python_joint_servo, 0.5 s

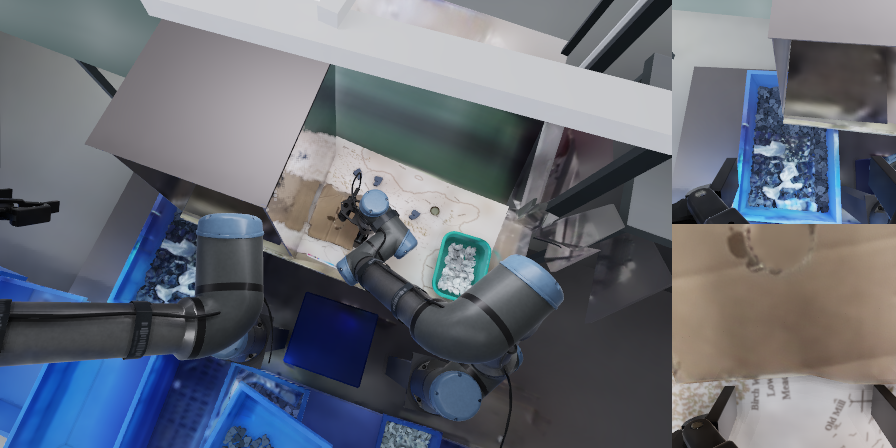R joints -40 -112 -119 -39 90 -24, 423 2 2, 0 0 -100, 96 -28 0, 88. L joints 17 -75 -63 -141 63 109, 171 612 606, 47 1 -88, -1 -100 -2, 87. Camera 67 20 1260, 28 7 -96, 24 -97 0
right.servo_j([-0.692, -1.956, -2.077, -0.678, 1.575, -0.422])
right.gripper.move(0.088)
left.servo_j([0.302, -1.302, -1.092, -2.460, 1.098, 1.904])
left.gripper.move(0.087)

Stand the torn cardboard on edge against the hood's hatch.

right.servo_j([-0.709, -1.964, -2.045, -0.720, 1.620, -0.360])
right.gripper.move(0.087)
left.gripper.move(0.088)
